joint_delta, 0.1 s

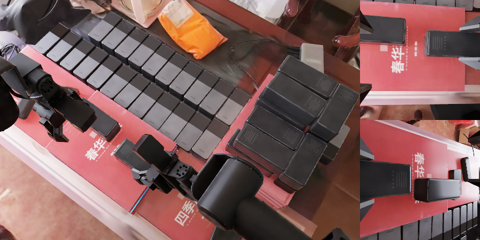R joints -48 -7 68 -89 -42 54 1, 414 201 130, 25 65 -71, 94 -35 0, 54. L joints -71 69 -80 -86 1 -5 -78, 445 382 195, -6 -16 -99, -94 35 0, 69. Camera 207 55 994, 37 10 -92, 25 -97 0

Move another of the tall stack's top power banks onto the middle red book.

R495499520517490469495459 L500500500500500500500499
